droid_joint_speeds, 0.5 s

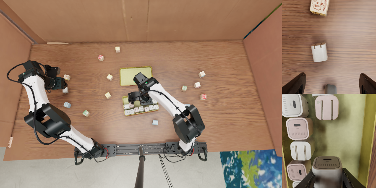R joints 35 110 82 -62 -9 -63, 284 -23 78, -5 15 -99, 99 14 -3, 29. L joints 33 119 104 -65 6 30, 384 476 120, 21 0 -98, 2 -100 0, 58. Camera 65 1 932, 29 -1 -96, -4 -100 0

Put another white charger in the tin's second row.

[0.00, 0.00, 0.00, 0.00, 0.00, -0.01, 0.81, 0.04, 0.05, -0.01, 0.04, -0.03, -0.08, 0.39]
